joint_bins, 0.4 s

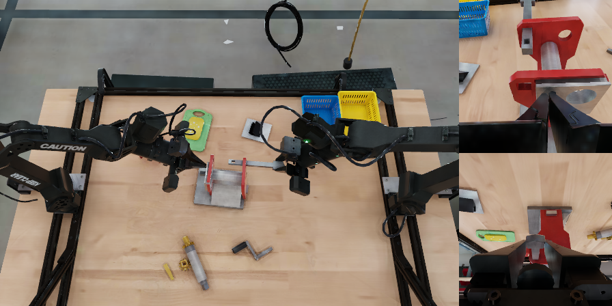R joints -14 77 49 -24 -6 -7, 70 -117 135, 6 61 -79, -100 9 0, 24. L joints 22 81 35 10 23 17, 71 84 129, -9 -84 -53, -99 12 -1, 0. Camera -297 2 1028, 41 1 -91, 1 -100 -1

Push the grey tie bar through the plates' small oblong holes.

129 131 129 131 130 130 0 128 128 128 128 128 128 0
